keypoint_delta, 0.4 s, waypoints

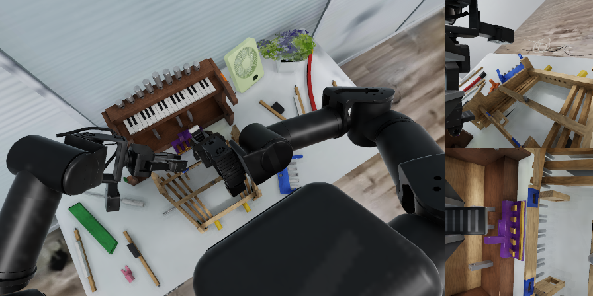R -66 678 246, -39 72 57, -82 1 -57, 31. L -115 610 157, 82 57 8, -51 67 55, 34. Camera 848, 0 95 31, 100 0 0

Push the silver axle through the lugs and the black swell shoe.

R460526561481498488531497525 L486487464454540480458557454
